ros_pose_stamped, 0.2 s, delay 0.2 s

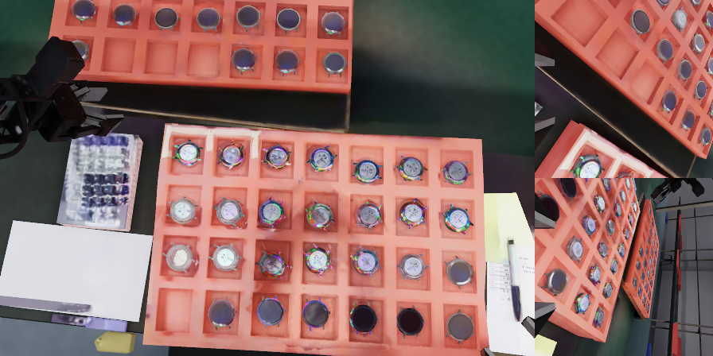R 207 -323 156, 75 60 -29, 63 -78 0, 69. L 499 315 142, 39 -47 -79, -78 -63 0, 49. Camera 212 23 948, 24 2 -97, 10 -99 0
right_pose: {position: {x: 0.2066, y: -0.3231, z: 0.1561}, orientation: {x: -0.756, y: -0.267, z: -0.563, w: 0.199}}
right_gripper: {position: 0.0693}
left_pose: {position: {x: 0.4988, y: 0.3150, z: 0.1416}, orientation: {x: 0.854, y: -0.407, z: 0.294, w: 0.137}}
left_gripper: {position: 0.0489}

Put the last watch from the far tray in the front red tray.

right_pose: {position: {x: 0.2067, y: -0.3232, z: 0.1562}, orientation: {x: -0.756, y: -0.267, z: -0.563, w: 0.199}}
right_gripper: {position: 0.0699}
left_pose: {position: {x: 0.5516, y: 0.3546, z: 0.1362}, orientation: {x: 0.862, y: -0.388, z: 0.297, w: 0.135}}
left_gripper: {position: 0.0481}
